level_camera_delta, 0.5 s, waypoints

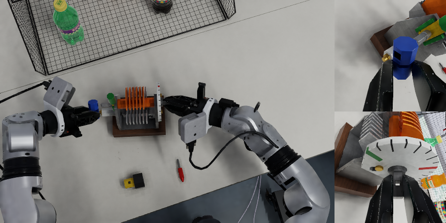R 2 804 286, -89 31 34, -3 -78 63, 10. L -163 820 267, 67 63 39, 73 -47 -51, 20. Camera 917, 0 95 31, 100 0 0

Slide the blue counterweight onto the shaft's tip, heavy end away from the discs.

R500500500500500500490 L508498501500499500480
